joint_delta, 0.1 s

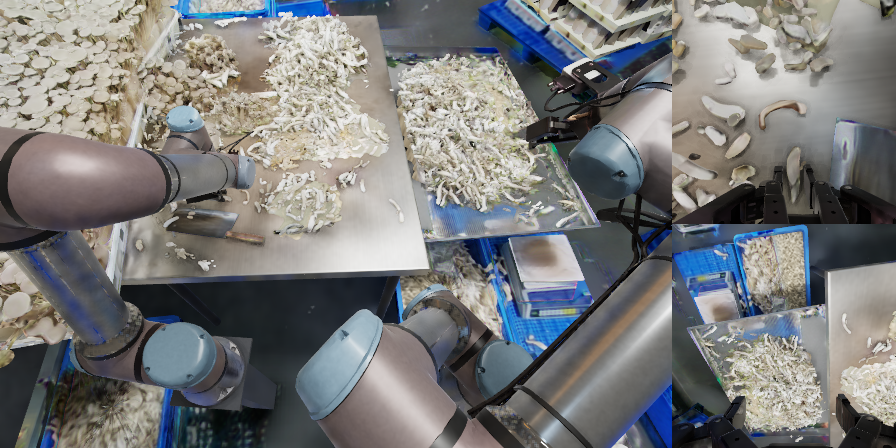R joints 44 -126 110 -94 -71 -40, 374 -375 428, 47 -1 -88, 3 100 0, 88. L joints 85 -73 121 -138 -90 -93, 495 390 24, 0 0 -100, -100 3 0, 24. Camera -109 2 931, 50 3 -87, 6 -100 0

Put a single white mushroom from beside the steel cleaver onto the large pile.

L499509503490500499499
